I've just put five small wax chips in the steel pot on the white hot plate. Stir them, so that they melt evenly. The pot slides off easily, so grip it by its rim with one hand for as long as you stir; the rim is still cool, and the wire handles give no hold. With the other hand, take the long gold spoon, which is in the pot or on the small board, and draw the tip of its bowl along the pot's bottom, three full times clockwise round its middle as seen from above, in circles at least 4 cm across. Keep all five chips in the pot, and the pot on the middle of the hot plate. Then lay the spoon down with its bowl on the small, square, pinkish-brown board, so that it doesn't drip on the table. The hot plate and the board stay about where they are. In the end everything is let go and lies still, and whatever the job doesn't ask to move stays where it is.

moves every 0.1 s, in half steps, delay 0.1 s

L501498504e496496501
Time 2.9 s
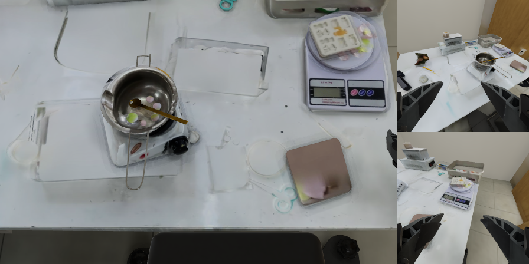C566 R572706345478558578596502526079e563692224 L398673323535558574590500457079e405668210

L505496514500504498500e482488506
L512494528499508496500e463476516
L517492541497512495500e447462524
L524492553495514495500e434450535
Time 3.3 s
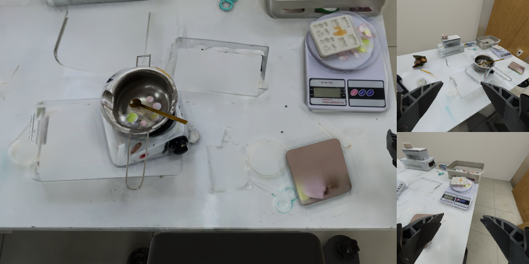C566 R572706345478558578596502526079e563692224 L401671329540557572588498453079e398663214

L530498561492516492500e427440548
L539506567488516489500e425434562
L546516573484514490500e428428575
L554526575480512489500e436426587
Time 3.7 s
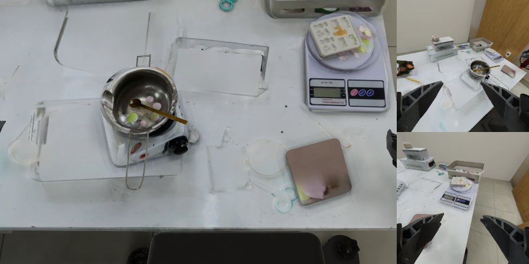C566 R572706345478558578596502526079e563692224 L409671343551558563582488444079e385651226

L560538574478510490500e445428600
L563552571473508491500e457432609
L567564564471506493500e470438614
L565572555470502497500e483446613
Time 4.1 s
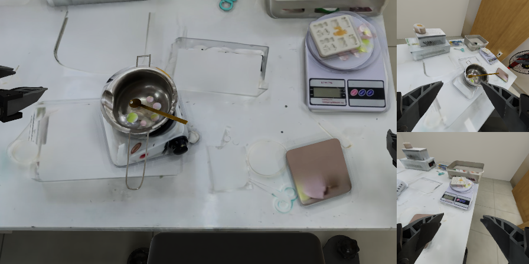C566 R572706345478558578596502526079e563692224 L422679358559564550578472444079e375637247

L561576544469500501500e496456608
L557576535473500502500e505466600
L552570525477500503500e512476587
L539560516479498503500e514480571
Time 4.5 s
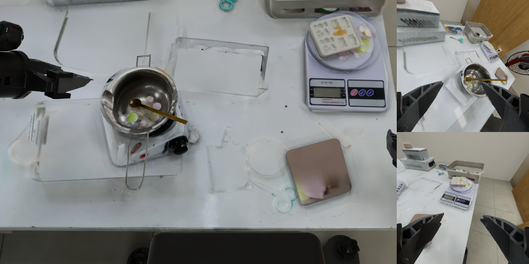C566 R572706345478558578596502526079e563692224 L435694366559572536578461451079e375629267

L528544513485498504500e512486554
L515528508493500504500e509494531
L506514501e503498511
hold
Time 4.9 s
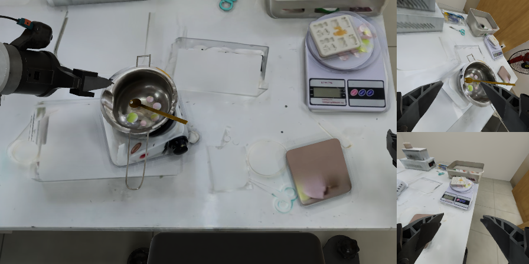C566 R572706345478558578596502526079e563692224 L439700368557576531579460454079e377627275

hold
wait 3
R502500500e502498499
R506496501500500498500e511496498
R514494501501498494500e524490495
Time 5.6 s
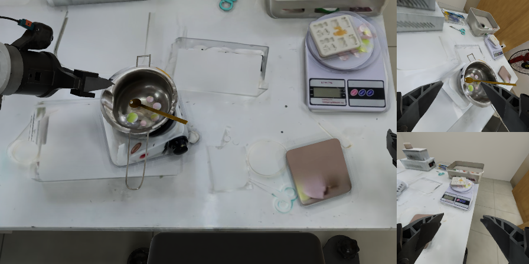C566 R573705345478558578596501526079e565691224 L439700368557576531579460454079e377627276

R522490501502496492500e536484494
R528486503500496490500e549478493
R531480508501496488500e559472496
R533474510503494486500e567464496
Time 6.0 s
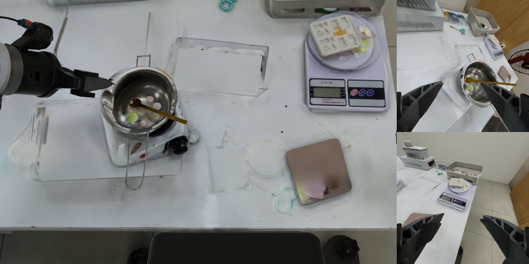C566 R577702346479558578595495529079e574687223 L439700368557576531579460454079e377627276

R534470512504492484500e573456497
R531464516502492482500e580448503
R523458522502492482500e584438508
R516454527504488484500e585430514
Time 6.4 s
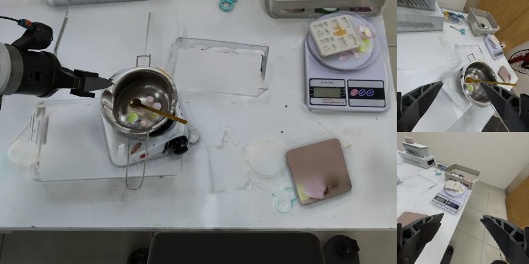C566 R582694350481558579593484534079e589677224 L439700368557576531579460454079e377627276

R509452531504486484500e583420522
R499448537504488484500e580414534
R482448541501486486500e576408545
R467448543501484488500e569402556
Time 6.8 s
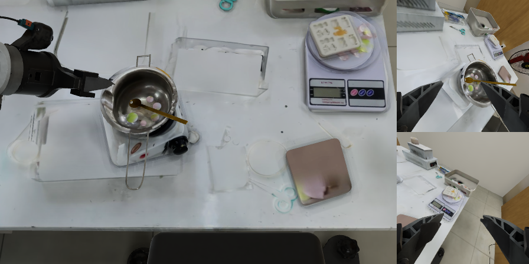C566 R581683357478557579587475542079e605660231 L439700368557576531579460454079e377627276

R454450546500482490500e560398566
R439458547498482491500e549398578
R425464548498482491500e537400587
R409472544497482495500e522402594
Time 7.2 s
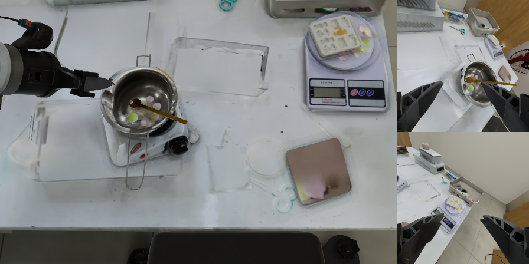C566 R569673367471558576580471552079e615640246 L439700368557576531579460454079e377627276

R394480538495482497500e510406601
R383494531490484498500e496414608
R373504523488484499500e483422613
R372512512488484497500e469430610
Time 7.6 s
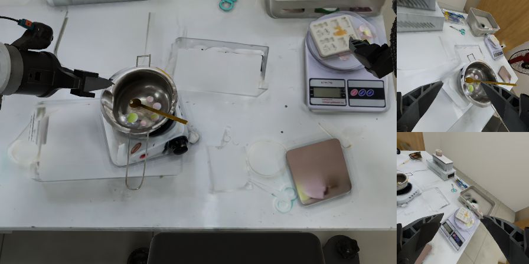C566 R545671374463563569574475562079e615623267 L439700368557576531579460454079e377627276

R366520502488484499500e459440609
R365528490484486500500e447450607
R367536480482488498500e440460603
R370540468484488498500e434470595
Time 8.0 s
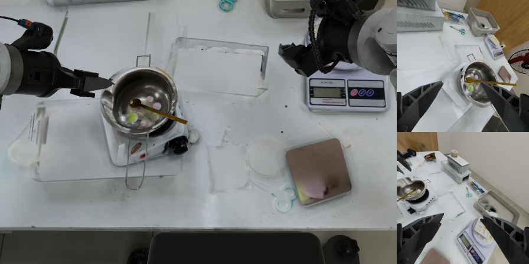C566 R518676372458570558569483571079e606612288 L439700368557576531579460454079e377627276

R376544458482488500500e432478586
R386546452482490498500e430486578
R397544448484492496500e428492569
R407542442483492496500e432496560
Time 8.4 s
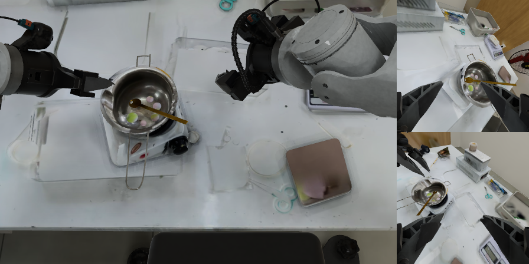C566 R495685363455577546564492576079e592608304 L439700368557576531579460454079e377627276

R419538443484494496500e436500550
R430534448486494497500e443502542
R444530451488494497500e451504533
R456522461492496498500e459504525
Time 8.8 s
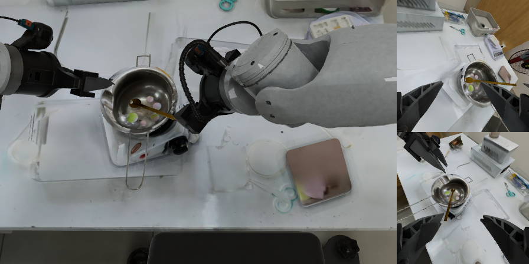C566 R481692352456582536561498579079e581608313 L439700368557576531579460454079e377627276

R468516470494498499500e471504518
R481510483496498499500e481502510
R493504494e493502504
hold
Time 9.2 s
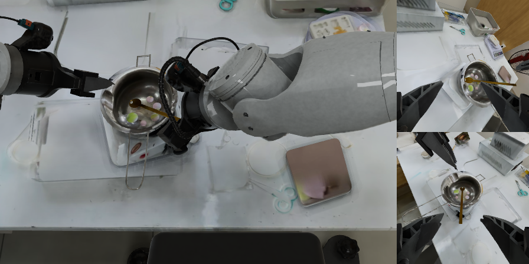C566 R477694348456584533560500580079e576609315 L439700368557576531579460454079e377627276

hold
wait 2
R496506501500502500460 L504506501500500500460
R493514504500502500460 L510512502500500500460
R491518502500500500466 L510516502498500500466
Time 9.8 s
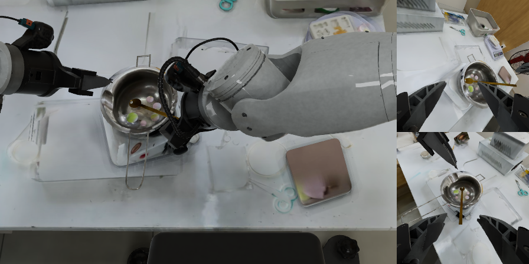C566 R476695348456583533561500580047e575608316 L440700368557576532579460454046e377627276

R493516502500500498485e476484505 L508518500498500500485
R494516501499500498494e474478504 L508516502500500500495e505486514
R497512505 L508514500e507482514
R497510505 L504510501
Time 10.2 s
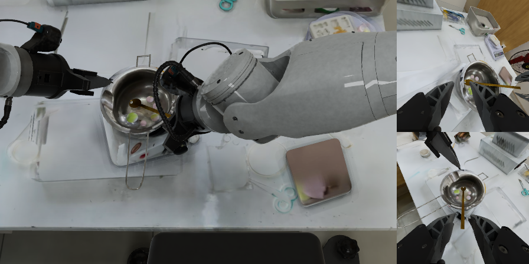C566 R475698349457584533561500580032e572607317 L442703369558575531579459454032e378626279

R495510503 L504510501
R496510501e483488502 L504510501
R498510500e484484500 L504510499
R501506502 L502508499
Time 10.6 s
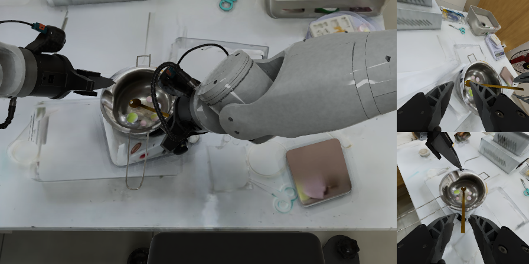C566 R474700349457584533560500580032e570607318 L442705369557576532579460454032e378624280

R500506502 L502506500
R498506501 L502508500
R498506501 L504508499e506488510
R498506501e485488501 L504508499e505488512
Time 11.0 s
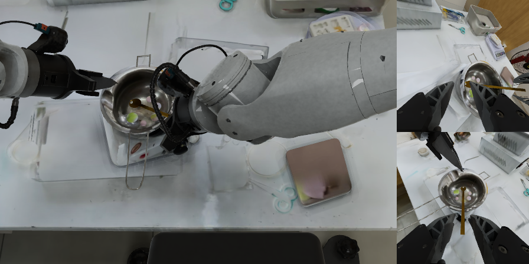C566 R473700349457584533561500580032e568606318 L443706370558575532579459454032e379624281

R498508501e485486501 L502506500
R501506504 L501504502
R499506504 L504506501
R497506503 L504508499
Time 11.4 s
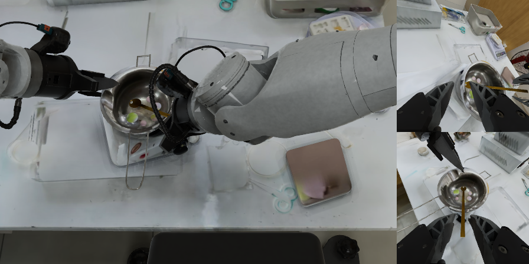C566 R473701350457584533561500580032e566605318 L444706370557575532579460454032e380623283

R498508501 L504508499
R500508502 L502508500
R500508502e487490501 L502508500
R498506501e486488499 L502506499
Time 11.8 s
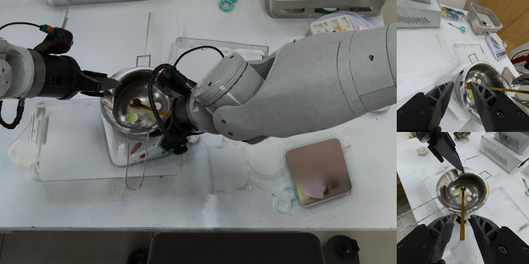C566 R472703350456584533561501580032e565605318 L444707371557576532579460454032e380623284

R501502502502502500468 L502504499498500500467
R502500500500502500468 L502504499498500500467e503492505
R502502499500500498482 L500504498500500500482
R500502498500500498490 L497502497500500502492
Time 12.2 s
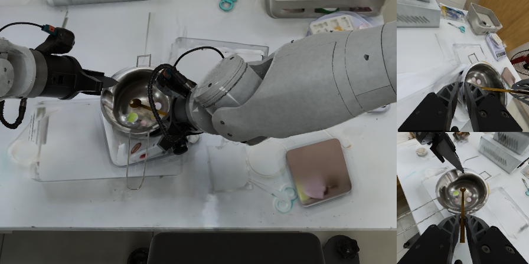C566 R472703351457584534561500579010e564604318 L445708371558575532579459454009e380622285

R500502498500500500490 L499502498500500502492
R500502498498500500491 L499504498500500500492
L499504498
L499502498
